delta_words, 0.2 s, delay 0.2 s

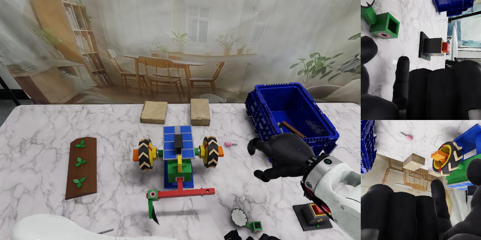R 198 494 310, -54 83 9, 5 14 -99, 41, tips -24 -130 200, -11 -178 196, -30 -137 94, -13 -136 82, 2 -128 80. L 227 679 179, 11 64 76, 99 -9 -7, 39, tips -39 142 189, -27 181 185, -29 139 86, -18 136 76, 1 130 70. Camera 715, 0 73 68, 100 0 0

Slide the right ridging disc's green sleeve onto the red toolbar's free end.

R right 0 tipaway 0 open 3t500500500i500500500 L right 2 down 13 away 29 tipaway 0 open 4t501501500i500499500
